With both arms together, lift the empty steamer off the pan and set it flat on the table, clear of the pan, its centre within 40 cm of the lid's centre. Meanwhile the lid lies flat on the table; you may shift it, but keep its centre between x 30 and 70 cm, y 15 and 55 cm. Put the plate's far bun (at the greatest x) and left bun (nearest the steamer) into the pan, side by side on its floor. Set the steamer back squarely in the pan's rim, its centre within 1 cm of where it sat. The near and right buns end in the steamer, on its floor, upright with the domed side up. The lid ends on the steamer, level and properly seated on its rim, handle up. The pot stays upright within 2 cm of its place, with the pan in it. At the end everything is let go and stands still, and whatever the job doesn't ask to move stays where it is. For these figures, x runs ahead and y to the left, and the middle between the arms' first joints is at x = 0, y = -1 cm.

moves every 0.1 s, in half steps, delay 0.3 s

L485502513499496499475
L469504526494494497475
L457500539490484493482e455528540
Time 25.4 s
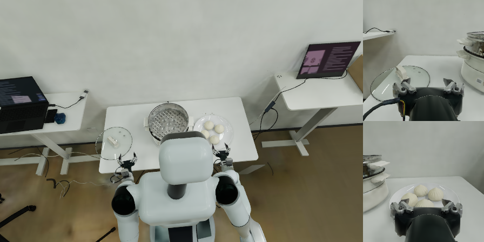C559 R564839408488531594599508510091e582786251 L400837390480532593598503520091e435794236

L451498542484476490495e453534552
L461494549481476488500
L459492552481472488500
L453490552481468485500e503556612
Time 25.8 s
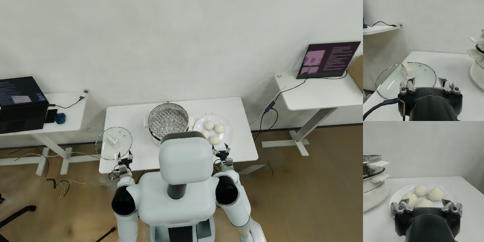C559 R564839408488531594599508510091e582786251 L392840395471542586595501531067e433799243

L453492552481468485500e472546621
L451492553479470488500
L453496555479470488500
L450494552479474490500e381492624
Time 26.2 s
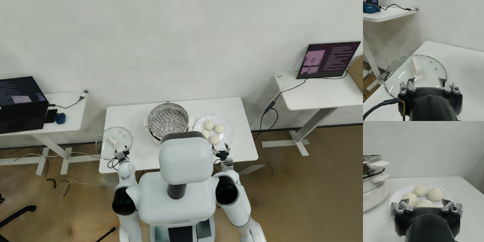C559 R564839408488531594599508510091e582786251 L382841403459559570586498552066e427807263

L456496552481476490500e422488622
L454496545489484495500
L460498542493490496500
L475502520496496499500e475488534
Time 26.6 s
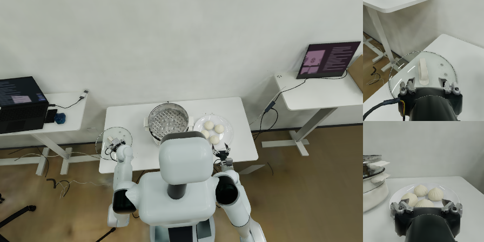C559 R564839408488531594599508510091e582786251 L372841413453573550572499569066e409808286

L487496510e478490512
hold
hold
hold
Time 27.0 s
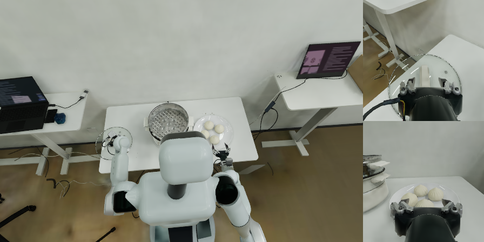C559 R564839408488531594599508510091e582786251 L368841416452574547570500571066e405807294

hold
L492514509500496500500
L482528516
L472544526500494500500e461480523
L462552530500492500500e451474531
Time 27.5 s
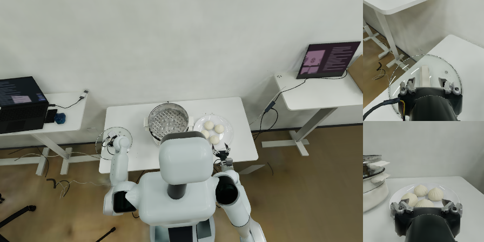C559 R564839408488531594599508510091e582786251 L367843417452574546569500572066e402805296

L462546528
L474540522
L483520512499500501460e478486512
L493506504499500501460e480488506
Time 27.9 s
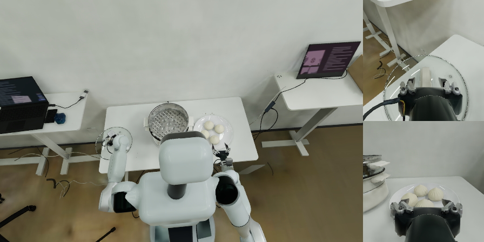C559 R564839408488531594599508510091e582786251 L361852423450574545566499575066e397803299

L499498501499500501460
L501498501500500500463
L500498503501500499475
L501498501501500499479
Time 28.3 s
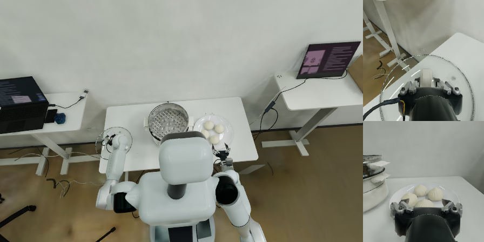C559 R564839408488531594599508510091e582786251 L359854423450575544566501575024e395801301

L501500501501500499479
L501498501500500500479
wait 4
L500480511
L502462521500502500490
L506462569503516500490e464468546
L506468609504526501490e450452566
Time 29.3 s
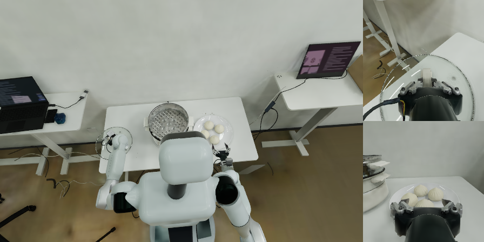C559 R564839408488531594599508510091e582786251 L360854423450575543566501575022e394800303

L501478626503534506490
L502488627501536504490
L499500610500528503490
L492502595500518503490e483448578
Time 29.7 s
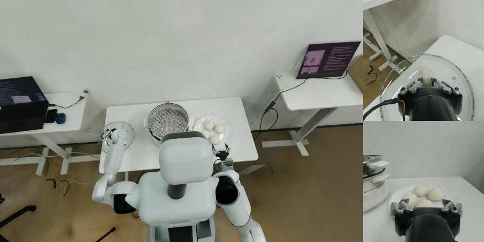C559 R564839408488531594599508510091e582786251 L364850441459575552578499562022e389794313

L490516557500508503490e484460551
L488520527
L483514506
L492502503
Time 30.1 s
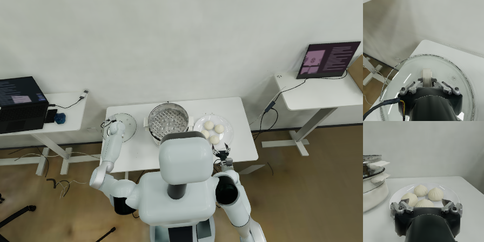C559 R564839408488531594599508510091e582786251 L365853460468575558587499549022e386787326

hold
hold
hold
hold
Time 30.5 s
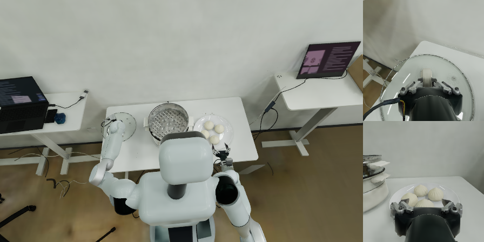C559 R564839408488531594599508510091e582786251 L364854461467575558587500549022e386786328

hold
hold
L499502499500500500539
L499502499500500500539
L499502499500500500534
L500502500500500500515
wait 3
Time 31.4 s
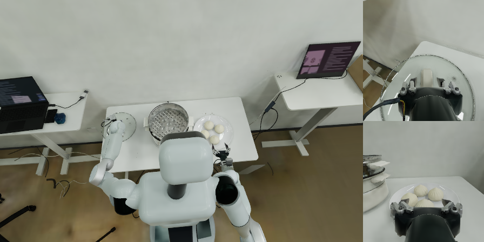C559 R564839408488531594599508510091e582786251 L364854460467575558587500549059e386786328

hold
L506478491
L511458483
R489486512500500500492 L529424473500502500524
R475470523497500500492 L546406467501504499524e458478468
R453442543493500499494 L576396470504514499517e450468466
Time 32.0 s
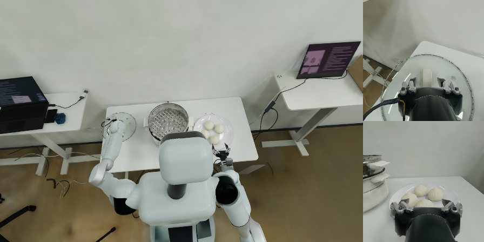C559 R564839408488531594599508510091e582787252 L365850459467575558587500550059e384785326

R440424556489500497500 L590396470504524504500
R425402569484500496500 L614406471503530503500
R421394576477502495500 L617414471503530500500
R411382584479502496500 L615414472503530500500e465460494
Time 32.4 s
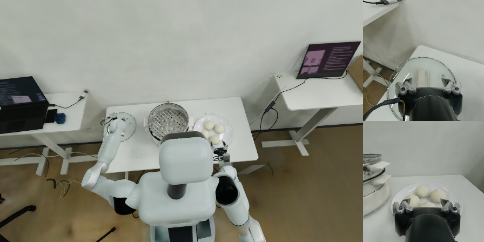C559 R558833413490540591599507508084e582791259 L377832452472574560590500543082e378781321

R405380587483500497500e668450781 L613414472504530501500e459446502
R398414574471496486500e662404828 L617422474504532504500
R388420573464496479500e576406845 L628436471504532501500
R388436570466498478500e494426806 L625458471503526500500
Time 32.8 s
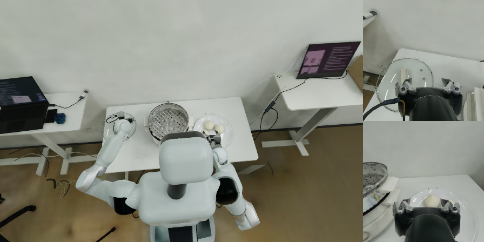C559 R540816428492555583599510504084e588796293 L403814446486574566598500521082e373776319

R384442569471500481500e433446760 L618470472503520503500e503484531
R394452559486498486500e426460687 L599486478501514501500e506486534
R409460546499496496500 L573490485501508501500
R458488518 L537494494
